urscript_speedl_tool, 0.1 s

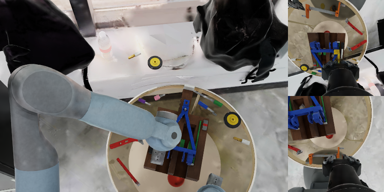R 181 1112 46, 0 100 -1, 91 0 -41, 25. L 67 1044 298, 5 96 26, -97 -1 23, 9. Camera 1232, 0 92 40, 100 0 0

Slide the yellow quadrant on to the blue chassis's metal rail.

speedl(in_tool([0.000, 0.000, 0.000, 0.00, 0.00, 0.00]), a=5) # right
rq_move(194) # right
speedl(in_tool([0.000, 0.000, 0.000, 0.00, 0.00, 0.00]), a=5) # left
rq_move(203) # left
